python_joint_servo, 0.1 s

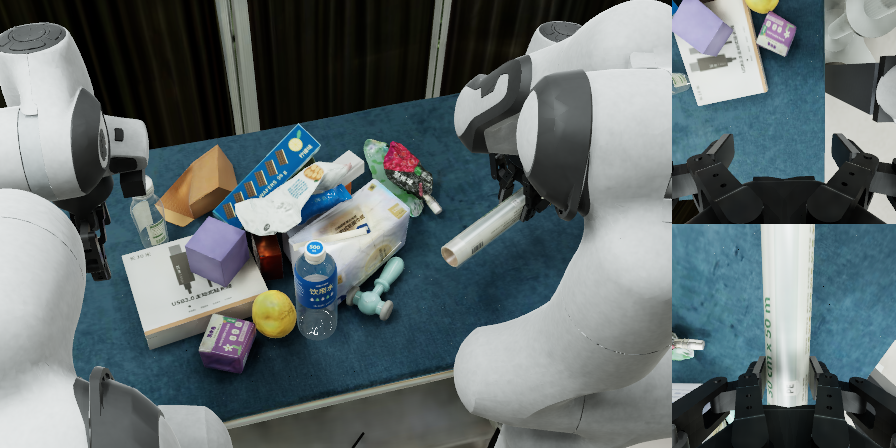R joints -19 -6 3 -150 3 143 -2, 405 -362 153, -2 3 -100, -87 -49 0, 35. L joints 0 -40 1 -154 1 112 46, 323 252 306, -3 0 -100, -100 2 3, 85. Camera -374 90 1158, 62 -13 -78, -20 -98 0
right.servo_j([-0.325, -0.109, 0.051, -2.626, 0.048, 2.488, -0.043])
right.gripper.move(0.035)
left.servo_j([-0.008, -0.706, 0.015, -2.694, 0.012, 1.958, 0.801])
left.gripper.move(0.085)

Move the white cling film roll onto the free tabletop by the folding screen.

right.servo_j([-0.350, 0.016, 0.025, -2.657, 0.037, 2.647, -0.089])
right.gripper.move(0.000)
